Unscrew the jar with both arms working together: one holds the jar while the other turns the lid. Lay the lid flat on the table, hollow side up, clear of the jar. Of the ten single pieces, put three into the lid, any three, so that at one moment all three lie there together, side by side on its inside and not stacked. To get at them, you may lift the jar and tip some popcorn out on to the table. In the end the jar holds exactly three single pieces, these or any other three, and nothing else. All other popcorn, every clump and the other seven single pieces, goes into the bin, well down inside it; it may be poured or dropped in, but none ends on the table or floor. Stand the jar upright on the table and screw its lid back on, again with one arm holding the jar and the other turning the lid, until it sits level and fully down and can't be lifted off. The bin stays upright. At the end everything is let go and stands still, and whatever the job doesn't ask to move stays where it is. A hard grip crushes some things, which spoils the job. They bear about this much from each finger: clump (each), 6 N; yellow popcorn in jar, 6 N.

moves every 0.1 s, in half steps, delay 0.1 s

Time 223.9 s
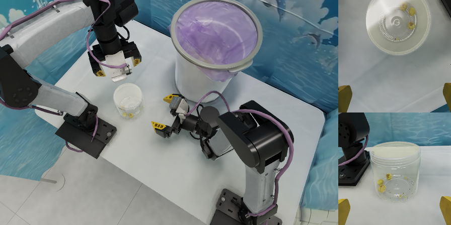C566 R492669327409509541541501591094 L460646353503600492408500462094

hold
hold
hold
hold
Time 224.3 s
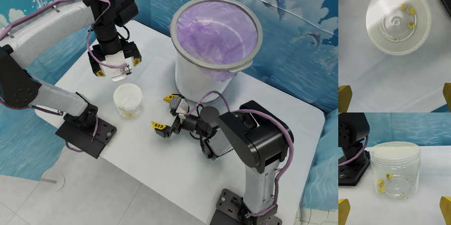C566 R492669327409509541541501591094 L460646353503600492408500462094

done
